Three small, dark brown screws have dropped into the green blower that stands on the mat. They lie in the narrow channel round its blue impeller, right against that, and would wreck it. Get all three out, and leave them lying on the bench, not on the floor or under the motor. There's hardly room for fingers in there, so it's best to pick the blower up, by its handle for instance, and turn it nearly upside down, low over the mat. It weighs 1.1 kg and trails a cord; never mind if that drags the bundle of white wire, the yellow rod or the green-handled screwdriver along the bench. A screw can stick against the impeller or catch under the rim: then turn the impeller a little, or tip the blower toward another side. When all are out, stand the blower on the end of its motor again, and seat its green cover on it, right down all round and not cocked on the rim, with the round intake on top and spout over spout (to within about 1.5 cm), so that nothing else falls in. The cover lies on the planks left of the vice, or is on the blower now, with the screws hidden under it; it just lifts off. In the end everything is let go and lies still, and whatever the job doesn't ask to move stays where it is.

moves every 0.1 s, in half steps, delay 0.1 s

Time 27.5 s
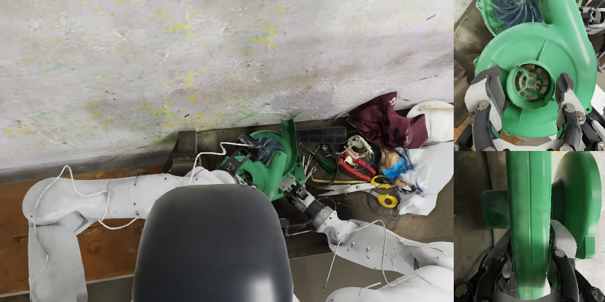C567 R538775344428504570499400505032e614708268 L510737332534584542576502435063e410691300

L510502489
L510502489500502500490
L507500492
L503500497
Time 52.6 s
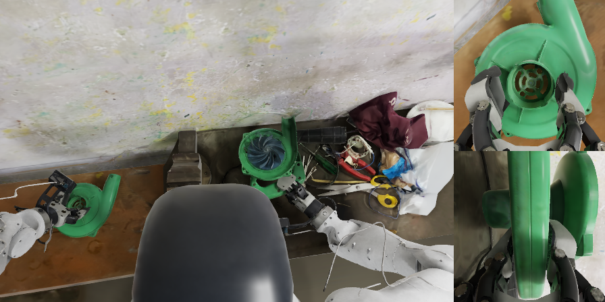C567 R538774344429504570499400506032e615708267 L385781326529581552585503448063e361676235

L496540494
L500522500
L501520498
L501512498500500500533e501514496
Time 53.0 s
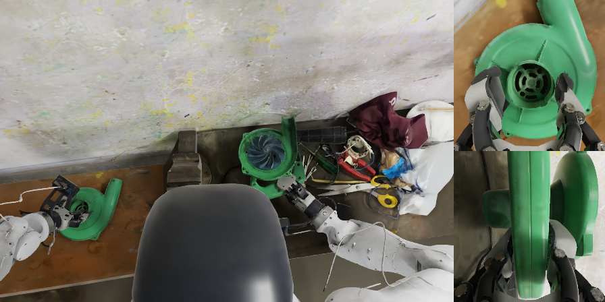C567 R538774344429504570499400506032e615708267 L384788325528581551586503448063e361680237

L501506498500500500533e500510494
L499502497498498499528
L502506494497500501509
L503502499
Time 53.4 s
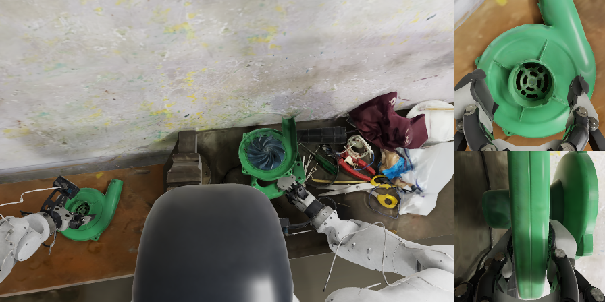C567 R538774344429504570499400506032e615708267 L384789325528581551586503449093e362681237

L503502499
hold
L499486496
L496472492
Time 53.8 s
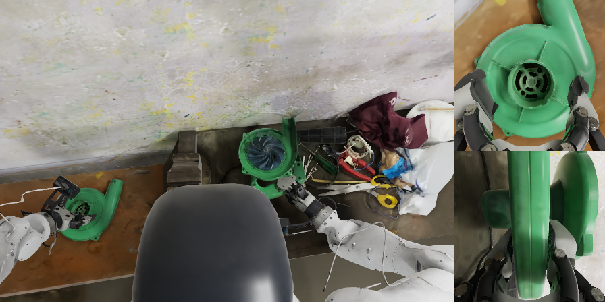C567 R538774344429504570499400505032e615708267 L384789325528581551586503448093e362680236

L490430486
L488398481
L488426492
L496474501
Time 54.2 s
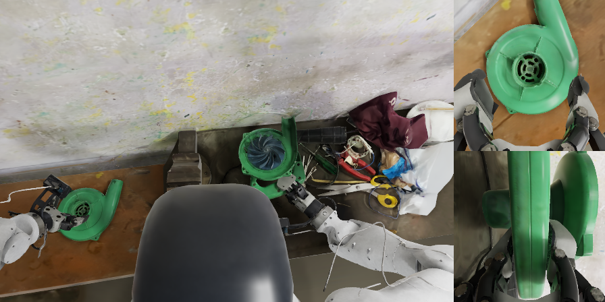C567 R538774344429504570499400505032e615708267 L382776322528582551586503449093e361671232

hold
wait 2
L522458510500506500500
L545418518499512502500
L553392529503516503493
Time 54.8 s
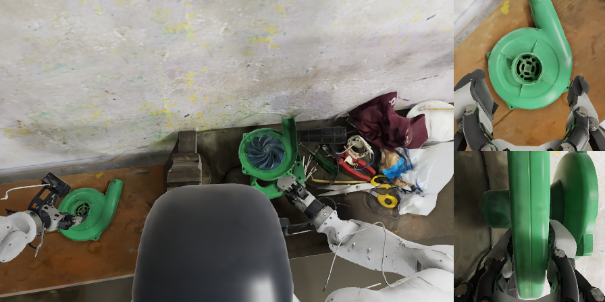C567 R538774344429504570499400505032e615708267 L385770322529582549584502446093e361668230

L553392529503518503493
L555400530503518503491
L559406531503518503495
L571424533501518503495
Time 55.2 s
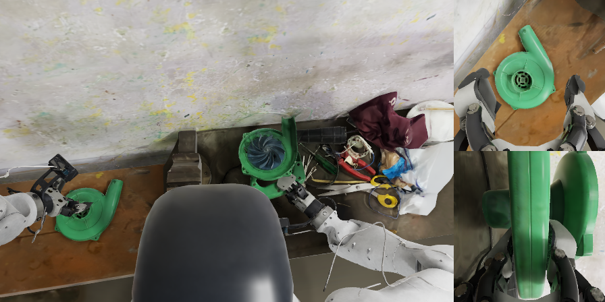C567 R538774344429504570499400505032e615708267 L396751327533583545577504437085e362665229

L580436538501518503500
L581458536502516501500
L574472536504514501500
L566484529502512501500
